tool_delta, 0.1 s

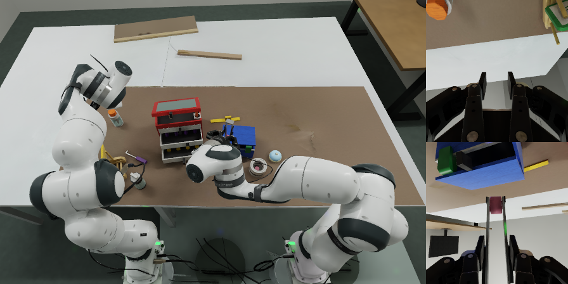R 60 866 561, 35 51 78, -90 -3 43, 34. L -567 851 688, -68 73 4, -13 -7 -99, 33. Camera 1130, -1 86 51, 100 1 0

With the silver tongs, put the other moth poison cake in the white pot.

R505412503505497507466 L500500500500500500501
